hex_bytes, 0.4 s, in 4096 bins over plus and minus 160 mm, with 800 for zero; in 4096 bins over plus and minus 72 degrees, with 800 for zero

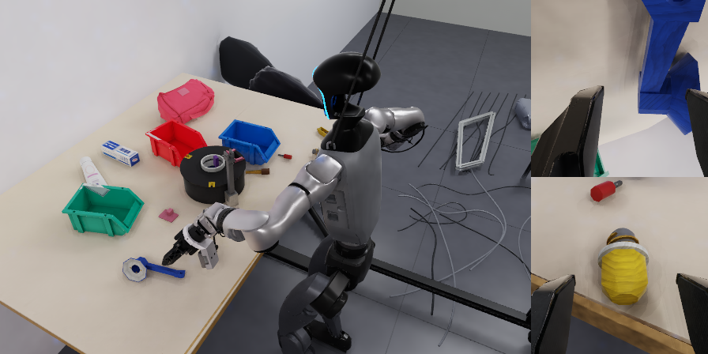R 225 843 1177, -96 27 0, 0 0 100, 50. L -235 841 701, -69 71 -12, -23 -37 -90, 41. Camera 881, 0 64 77, 100 0 0

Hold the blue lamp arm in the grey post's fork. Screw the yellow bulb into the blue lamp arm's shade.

8008008008008008006698017FC7F87FE8007FC7CC
